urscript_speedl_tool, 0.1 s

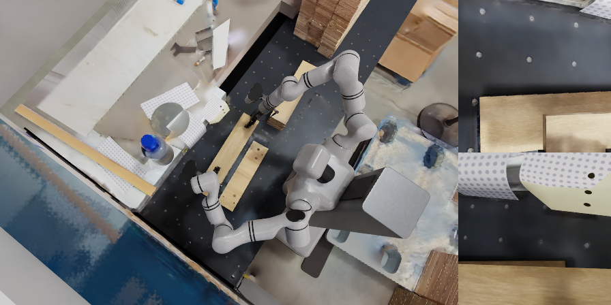R 102 1157 446, -39 92 -7, 42 24 88, 62. L -67 1155 174, 6 98 21, 50 -21 84, 62. Camera 1306, 0 97 24, 100 0 0

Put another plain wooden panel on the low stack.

speedl(in_tool([0.006, 0.004, -0.015, 0.00, 0.00, 0.00]), a=5) # right
rq_move(0) # right
speedl(in_tool([-0.003, 0.014, -0.012, 0.00, 0.02, -0.02]), a=5) # left
rq_move(0) # left
